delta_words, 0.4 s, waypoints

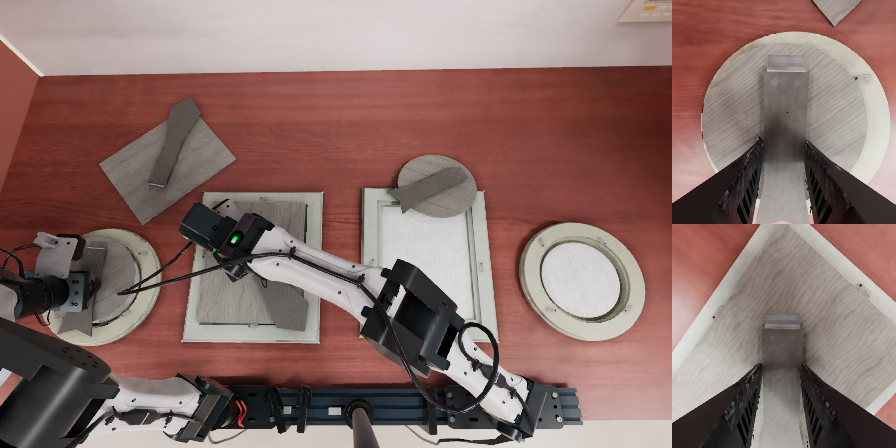R -186 749 216, -20 94 26, 80 0 60, 40. L -494 740 152, -4 94 34, 100 6 -6, 39. Camera 795, -1 94 34, 100 2 0

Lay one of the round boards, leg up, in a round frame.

R left 1 up 1 tipaway 0 close 40 L down 4 near 1 tipnear 1 close 39
